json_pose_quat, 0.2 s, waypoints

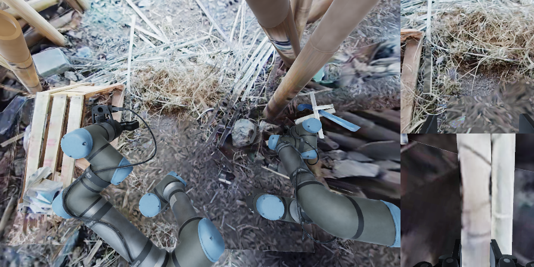R 392 -503 42, 1 -4 -100, -97 -26 1, 32. L 377 369 442, 51 2 -86, 1 -100 -1, 87. Camera 144 13 1141, 25 4 -97, 1 -100 -4
{"right": {"position": [0.392, -0.503, 0.042], "rotation": [0.015, 0.792, -0.610, 0.015], "gripper": 0.032}, "left": {"position": [0.377, 0.369, 0.442], "rotation": [0.007, -0.964, -0.004, -0.264], "gripper": 0.087}}

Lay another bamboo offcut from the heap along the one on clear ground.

{"right": {"position": [0.391, -0.503, 0.036], "rotation": [0.015, 0.792, -0.610, 0.014], "gripper": 0.048}}
